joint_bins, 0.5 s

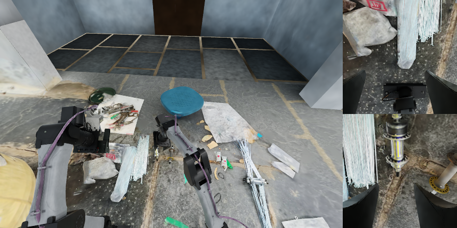R joints 30 135 125 -62 -12 21, 413 40 100, 16 34 -93, 21 -93 -30, 52. L joints 11 85 110 -88 6 9, 270 288 320, 46 -1 -89, 0 -100 1, 87. Camera -44 -53 876, 70 2 -71, 3 -100 0

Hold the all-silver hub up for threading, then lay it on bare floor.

131 143 122 150 129 132 154 128 128 128 128 128 128 255
